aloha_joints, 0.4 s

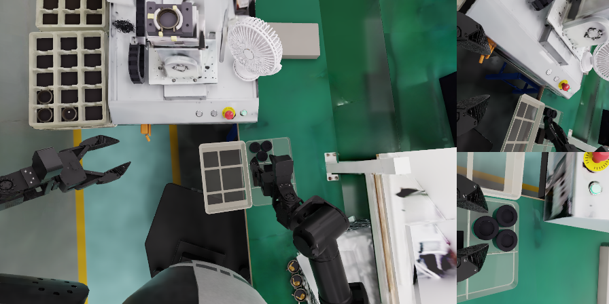R joints -2 -27 29 -123 -46 64 -27, 391 -72 32, 54 28 -79, 45 -89 0, 47. L joints 4 124 -71 -131 58 -40 3, 261 324 196, 57 -51 -64, -67 -75 0, 61. Camera 279 79 884, 11 -4 -99, 31 -95 7
[0.073, 2.173, -1.232, -2.294, 1.021, -0.690, 0.057, 0.66, -0.044, -0.477, 0.501, -2.146, -0.806, 1.119, -0.479, 0.51]

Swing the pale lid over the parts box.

[0.082, 2.011, -1.245, -2.253, 0.879, -0.676, 0.165, 0.53, -0.053, -0.433, 0.413, -2.239, -0.912, 1.269, -0.563, 0.51]
